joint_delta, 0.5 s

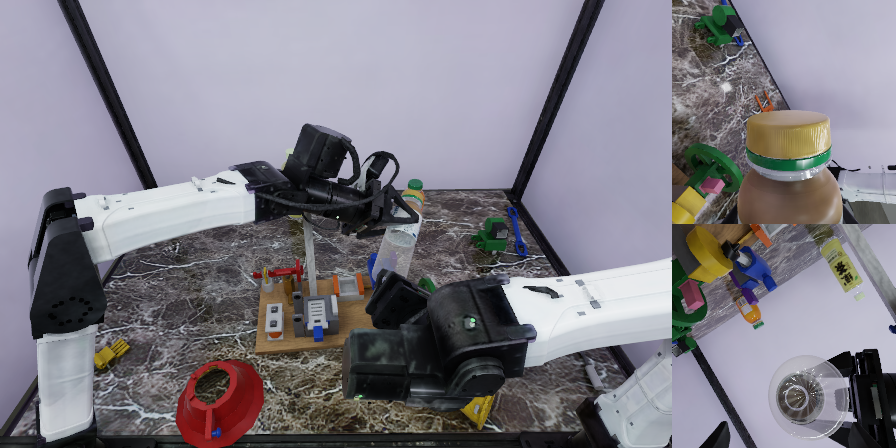R joints 92 93 78 -68 69 -64, 156 -100 247, 93 5 -36, 16 84 53, 69. L joints -55 115 105 -19 26 -46, 277 -116 270, 10 -90 -43, -45 -42 78, 51. Camera -171 -6 653, 76 1 -65, 0 -100 -1

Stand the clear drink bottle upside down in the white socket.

R500500500500500500501 L499511486504508495489
